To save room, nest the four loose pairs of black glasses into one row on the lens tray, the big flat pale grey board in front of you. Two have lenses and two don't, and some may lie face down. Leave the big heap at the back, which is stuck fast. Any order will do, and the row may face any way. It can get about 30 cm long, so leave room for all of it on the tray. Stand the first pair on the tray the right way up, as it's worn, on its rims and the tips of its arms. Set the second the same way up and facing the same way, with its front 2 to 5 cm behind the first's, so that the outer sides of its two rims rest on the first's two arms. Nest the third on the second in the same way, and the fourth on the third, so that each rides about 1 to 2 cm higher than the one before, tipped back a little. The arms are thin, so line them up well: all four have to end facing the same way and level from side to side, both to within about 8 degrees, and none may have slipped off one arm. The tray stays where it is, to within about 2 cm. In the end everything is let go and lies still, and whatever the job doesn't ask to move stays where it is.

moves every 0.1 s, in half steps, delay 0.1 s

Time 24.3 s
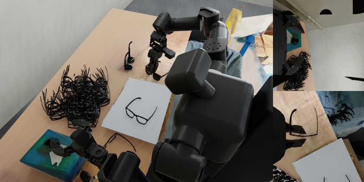C551 R525741487492599492429489430025e596645477 L417687349418526551554503584108e528718286

R498514501
R497514499
R500510500
hold
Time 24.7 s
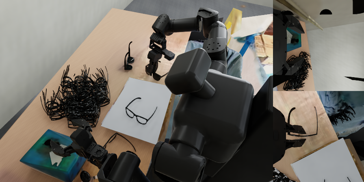C551 R525744487492599492429489430025e595646477 L417687349418526551554503584108e528718286

hold
hold
hold
R500500500501500502475
R500500500501500502475
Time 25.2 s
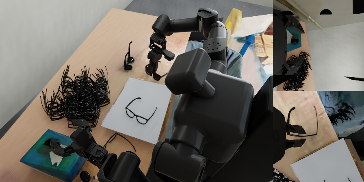C551 R525744487492599492429489430021e595646477 L417687349418526551554503584108e528718286

R502500499500500500483
R500500500500500500494
R500500500500500500494
R500500500500500500494
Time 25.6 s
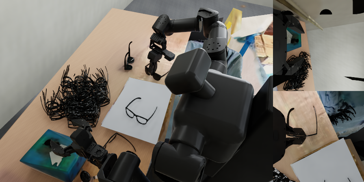C551 R525744487492599492429489430007e596646477 L417687349418526551554503584108e528718286

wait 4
R500480500
R500460500
R489442489499498503494
R479432481500496506494
R470438465499496509494
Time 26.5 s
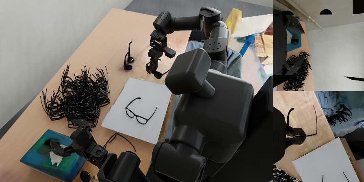C551 R526737485493599491430489430007e597645477 L417687349418526551554503584108e528718286

R466446456499496509494
R465454448500496506494
R466456445500496506494
R467462442499496507494
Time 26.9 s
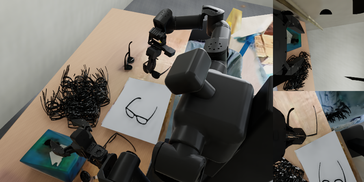C551 R520728475490599490432486428007e599643476 L417687349418526551554503584108e528718286

R469464442498496505494
R470468439498494505494
R468470435498494505494
R470470434
